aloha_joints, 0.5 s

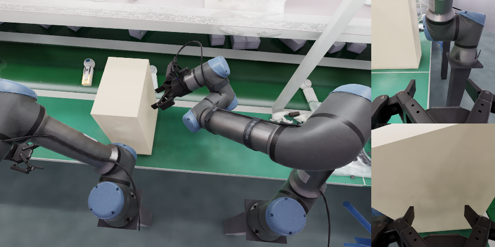R joints -42 -106 -112 -11 129 -21, 399 194 263, -12 81 -58, 98 0 -21, 88. L joints -2 -118 -97 -126 88 178, 155 606 148, 0 -94 -34, -100 0 0, 88. Camera -91 40 1015, 46 2 -89, 8 -100 2
[-0.040, -2.062, -1.684, -2.194, 1.531, 3.112, 1.00, -0.727, -1.842, -1.950, -0.184, 2.254, -0.365, 1.00]

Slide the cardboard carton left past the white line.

[-0.040, -2.062, -1.684, -2.194, 1.531, 3.112, 1.00, -0.795, -2.251, -2.055, 0.208, 2.464, -0.242, 1.00]
